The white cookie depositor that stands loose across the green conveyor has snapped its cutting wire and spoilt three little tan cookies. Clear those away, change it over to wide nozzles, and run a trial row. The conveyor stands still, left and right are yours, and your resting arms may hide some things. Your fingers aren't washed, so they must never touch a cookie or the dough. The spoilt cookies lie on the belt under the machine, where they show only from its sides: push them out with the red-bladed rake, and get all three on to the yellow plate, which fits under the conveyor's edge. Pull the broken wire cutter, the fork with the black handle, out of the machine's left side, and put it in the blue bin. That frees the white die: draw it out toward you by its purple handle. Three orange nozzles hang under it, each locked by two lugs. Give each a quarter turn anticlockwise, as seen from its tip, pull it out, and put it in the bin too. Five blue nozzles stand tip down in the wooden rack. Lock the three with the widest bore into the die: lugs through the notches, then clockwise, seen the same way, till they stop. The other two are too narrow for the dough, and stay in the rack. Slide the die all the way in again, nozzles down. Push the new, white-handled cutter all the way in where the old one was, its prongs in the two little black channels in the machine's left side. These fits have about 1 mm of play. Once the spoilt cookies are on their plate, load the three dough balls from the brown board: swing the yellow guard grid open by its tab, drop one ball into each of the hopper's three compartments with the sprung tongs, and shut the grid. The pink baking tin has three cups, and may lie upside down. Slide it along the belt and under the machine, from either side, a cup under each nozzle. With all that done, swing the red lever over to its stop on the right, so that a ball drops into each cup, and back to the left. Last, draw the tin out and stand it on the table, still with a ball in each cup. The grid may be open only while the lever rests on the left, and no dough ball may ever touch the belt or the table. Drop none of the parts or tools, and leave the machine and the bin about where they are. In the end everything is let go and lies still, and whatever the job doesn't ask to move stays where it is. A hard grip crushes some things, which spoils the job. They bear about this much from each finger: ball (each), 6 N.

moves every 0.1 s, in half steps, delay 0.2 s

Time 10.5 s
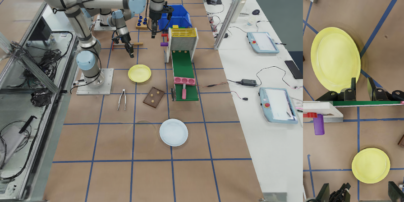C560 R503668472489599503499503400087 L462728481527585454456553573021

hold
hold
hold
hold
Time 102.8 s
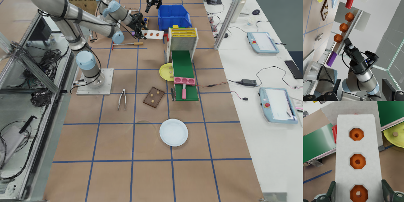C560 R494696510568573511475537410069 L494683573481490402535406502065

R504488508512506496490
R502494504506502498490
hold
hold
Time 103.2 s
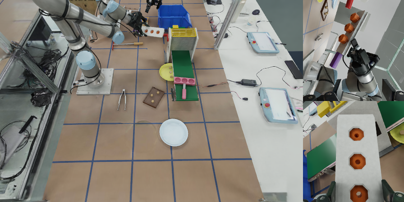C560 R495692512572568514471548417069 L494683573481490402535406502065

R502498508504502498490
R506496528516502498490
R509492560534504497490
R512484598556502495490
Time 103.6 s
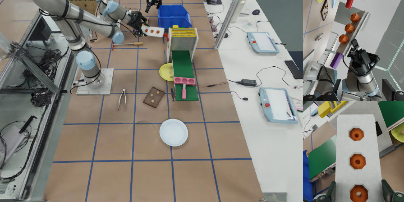C560 R495692513572567515471549418069 L494683573481490402535406502065

R510474632576502497490
R503466658594498498490
R489460674604494504490
R473454678608490508490
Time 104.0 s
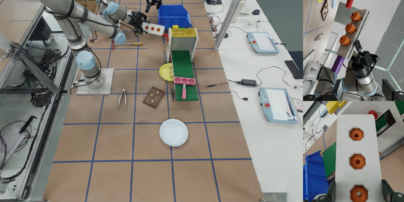C560 R497690523574562527471566430069 L494683573481490402535406502065

R457452673608484514490
R443454659600480516490
R436458637590478518490
R438466609572478517490
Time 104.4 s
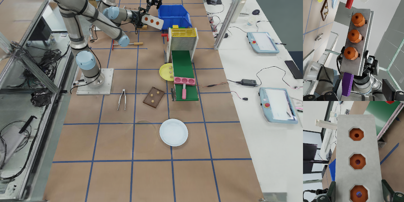C560 R494685544571545554470589465069 L494683573481490402535406502065

R447474579554482515490
R463484551534488509490
R478490528520492506490
R488494516510496502490
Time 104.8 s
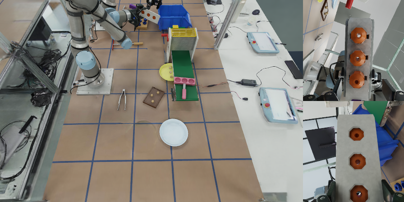C560 R487681558563529572466594492069 L494683573481490402535406502065

R494498508
R498498504
hold
hold
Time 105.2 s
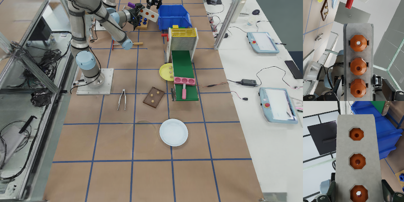C560 R485680560561526575464593497069 L494683573481490402535406502065

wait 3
L497498464
L486496398
L478494366498502500500
L480494380
L483496416
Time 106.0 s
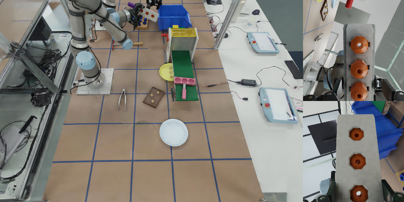C560 R485680561561525575465594497069 L493683569481490402535406502065

L489498452
L494498476
L496498488
L498498494
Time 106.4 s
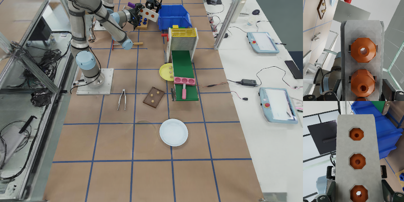C560 R485680561561525575465593497069 L491683558480490403535407503065

hold
hold
hold
L500500502500500500460
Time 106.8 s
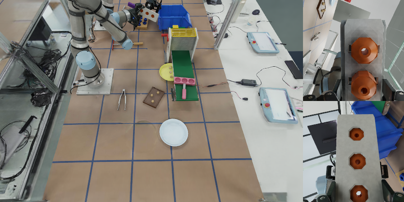C560 R485680560561525575465593497069 L491682556480490403535407503065

L500500502500500500460
L500500502500500500460
hold
L500500502500500500460
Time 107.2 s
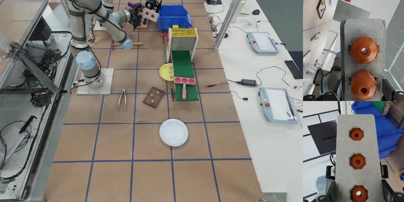C560 R485680560561525575465593497069 L491682556480490403535406503061

L500502502500500500460
L500502502500500500460
R500500500500500500519 L500502502500500500460
R500500500500500500519
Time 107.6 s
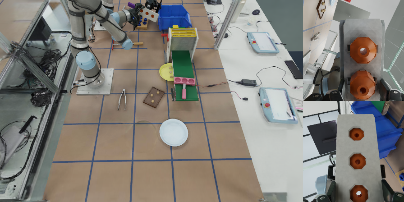C560 R485680560561525575464593497069 L491682556480490403535407503054

R500500500500500500519
R502500500500500500519
R498498496500500500517
R496498494
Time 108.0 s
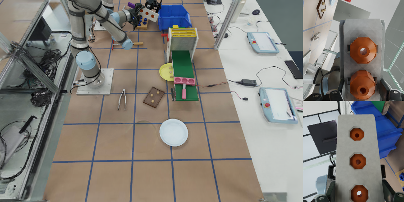C560 R485680560561525575465593497078 L491682557480490403535406503054

R492498490
R490498490
R490500488
R492500490
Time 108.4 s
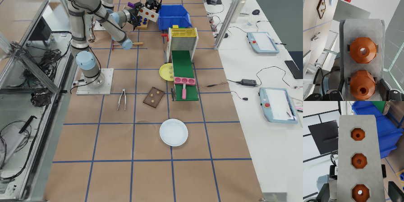C560 R485679560561525575465594498087 L491682557480490403535406503054

R492500490
R492498490
R492498492
R494498492
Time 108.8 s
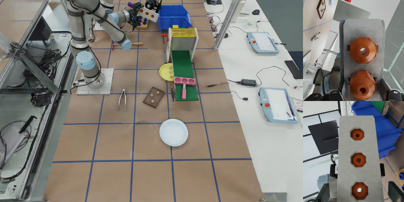C560 R484679559561525575465593498087 L491683557480490403535406503054

R494500494
R496500494
R496500494
R494500494
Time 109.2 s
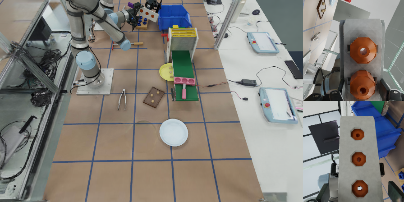C560 R483679558561525575465594498087 L491683557480490403535407503054

R494500494
R494500494
R494500494
R494500494
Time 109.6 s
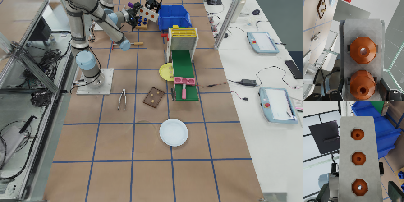C560 R482678557561525575465594498087 L491683557480490403535407503054

R494500494
R496500494
R496502496
hold
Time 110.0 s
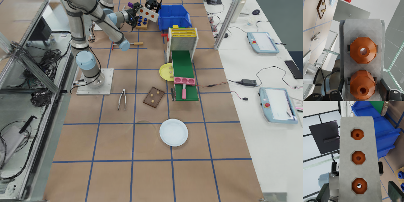C560 R482678556561525575465594498087 L491683557480490403535407503054

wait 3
R498496498
R494486496496498500500
R486470490492496498500
R476454484486494498500
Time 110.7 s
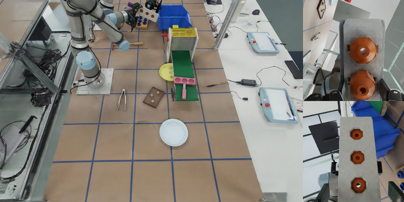C560 R481678556561525575465593497087 L491683557480490403535407503054

R462438475482492496500
R445428467478492494500
R431422457476490494500
R417424449474488492500
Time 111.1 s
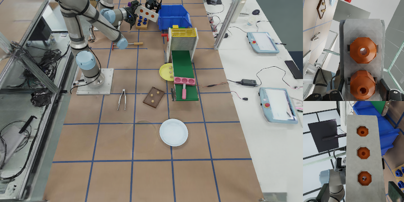C560 R479673554559528575466594492087 L491683557480490403535407503054

R405428444472486492500
R395438440472484492500
R391448438474484494500
R393462440476486494500
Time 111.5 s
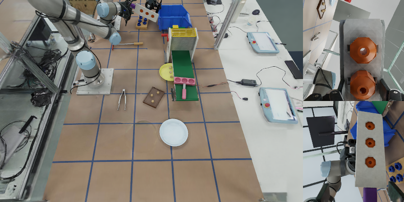C560 R470663548557535575469593480087 L491683557480490403535407503054

R401474446478488496500
R415484453482490496500
R437490465486492498500
R458496479492494498500
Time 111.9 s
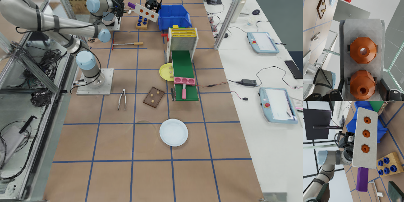C560 R457658541553541574473591469087 L491683557480490403535407503054

R476498486
R488500494
R494500498
R498502498
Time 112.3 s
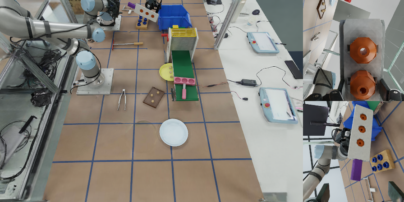C560 R451657538552544574475590464087 L491683557480490403535407503054

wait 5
L498502498502502496490
L488508494502508490490
L474518490506516482490
L456530485507526470490
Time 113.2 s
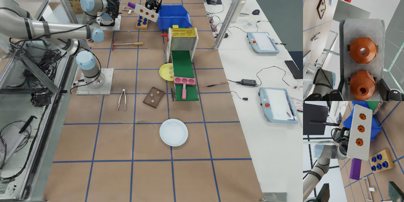C560 R450657538551544574475590464087 L491683557480490403535406503054

L442546483511538460490
L430564483513548448490
L424582487517558438490
L426602495521566430490
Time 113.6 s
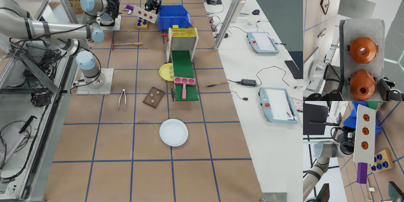C560 R450657538551544574475590464087 L486686555470495405524403497054

L436618503525572422490
L452630513531576417490
L474638522534578411490
L501638530536578409490
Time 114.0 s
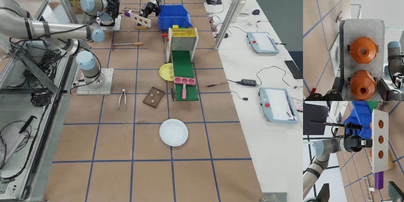C560 R450657538551544574475590464087 L477697554447515416494401487054

L529634534538576409490
L555622533540572409490
L579608531540566411490
L596588526539558413490
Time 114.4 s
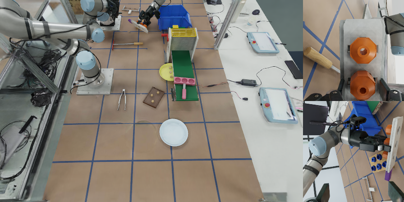C560 R450657538551544574475590464087 L475714557435548441453413481054

L606568520535552419490
L608548514531544427490
L602530508527536436490
L588518504521526448490
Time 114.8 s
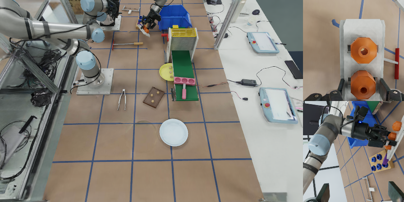C560 R450657538551544574475590464087 L485726560446577467422439486054

L566508501515518462490
L544504499510512476490
L524500500506506486490
L514500500504504492490
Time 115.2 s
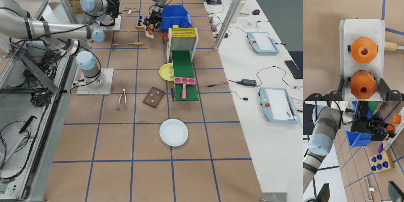C560 R450657538551544574475590464087 L496728561462590480409460491054

L508500500
L504500500
hold
hold
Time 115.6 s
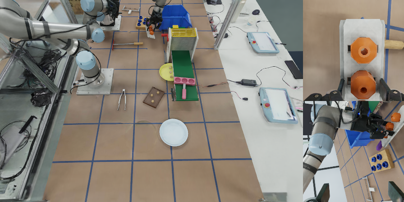C560 R450657538551544574475590464087 L498729561466592483407464493054

L500504498500500498490
L500520498504504492490
L500540498506508484490
L500560498512512474490
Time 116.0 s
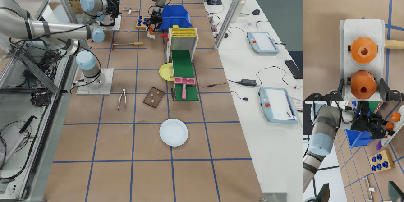C560 R450657538551544574475590464087 L499729561467593484407465493054

L500574498513516466490
L498580498517518460490
L496576498517520456490
L492568498515518456490
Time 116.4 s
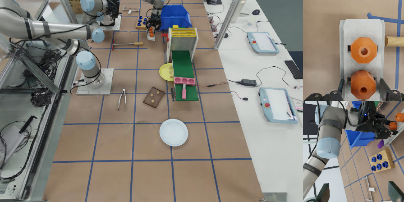C560 R450657538551544574475590464087 L499733561474596488404473495054

L492554498513516462490
L492540500509512470490
L492526500508508480490
L494516500504504490490
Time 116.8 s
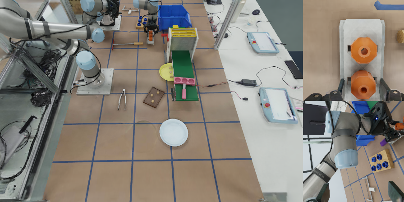C560 R450657538551544574475590464087 L499743561493600496400493503054

L494510500
L496508502
L496506502
L496506502
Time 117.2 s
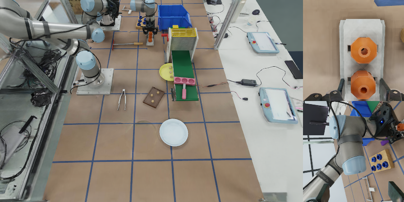C560 R450657538551544574475590464087 L499744560500600499400500505054

L496504500
hold
hold
hold
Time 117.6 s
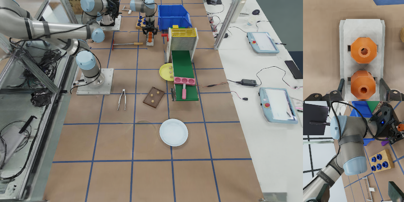C560 R450657538551544574475590464087 L498745561500600499400500505054

hold
R500500500500500500460 L502498500500500500514
R500500500500500500460 L502498500500500498511
R500500500500500500460 L502498500500500498511
L502498500500500498511
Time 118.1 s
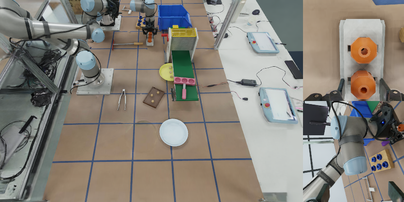C560 R450657538551544574475590464087 L498745561499600499400499505054

R500500500500500500473 L502498500500500498511
R500500500500500500487
hold
hold
